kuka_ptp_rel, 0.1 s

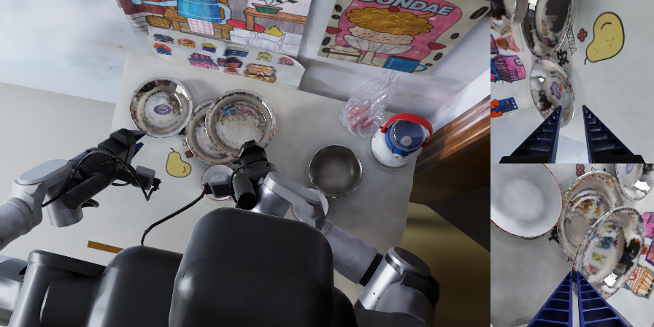R joints -30 -18 63 -90 -1 62 -135, 339 20 78, 42 26 -87, 75 45 50, 8. L joints -5 56 -48 -86 -5 2 118, 327 275 53, 57 -37 -74, -73 19 -66, 31. Camera 99 -12 1435, 16 3 -99, 19 -98 0

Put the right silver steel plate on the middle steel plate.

R: PTP_REL {A1 -0.55, A2 0.53, A3 0.85, A4 0.76, A5 -0.05, A6 -0.37, A7 -0.12}
R: GRIP(0.0)
L: GRIP(30.5)
